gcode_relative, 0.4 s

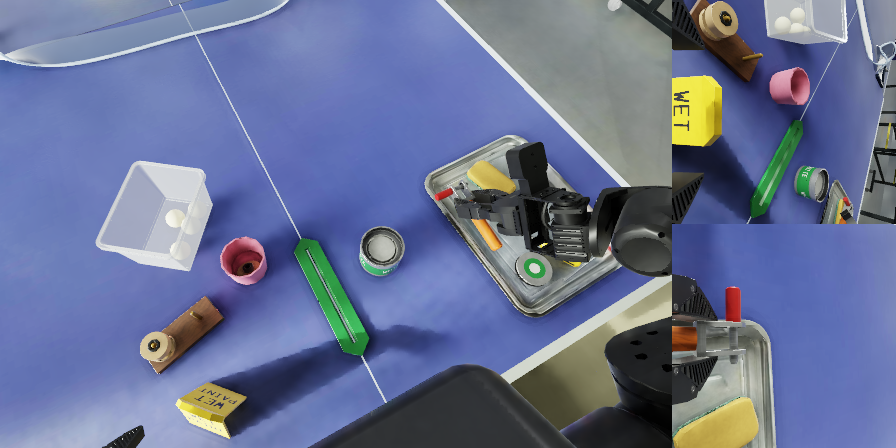R 359 -410 80, 65 1 -76, -1 -100 -2, 33. L 209 223 137, 59 -59 -55, -71 -70 0, 105. Camera 145 5 756, 39 -20 -90, -45 -89 0

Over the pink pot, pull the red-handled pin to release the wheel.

T1 G91 G1 X-14.3 Y-40.7 Z-44.3 A-0.1 B1.4 C-9.7 S0.0
T2 G91 G1 X0.3 Y0.3 Z-0.1 A0.0 B0.0 C0.0 S104.1
